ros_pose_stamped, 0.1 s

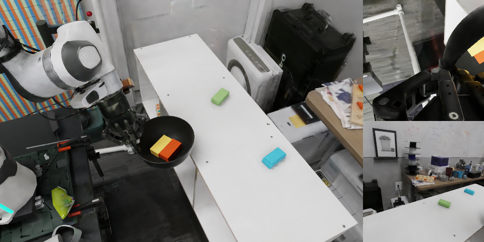R 351 -9 354, 21 -52 -83, 96 -4 27, 6. Camera 339 -445 974, 20 61 -77, 95 -31 0
pose: {position: {x: 0.3512, y: -0.0085, z: 0.3540}, orientation: {x: 0.716, y: 0.634, z: -0.096, w: 0.276}}
gripper: {position: 0.0056}

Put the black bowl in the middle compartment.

pose: {position: {x: 0.3201, y: -0.0025, z: 0.3196}, orientation: {x: 0.753, y: 0.594, z: -0.128, w: 0.253}}
gripper: {position: 0.0005}
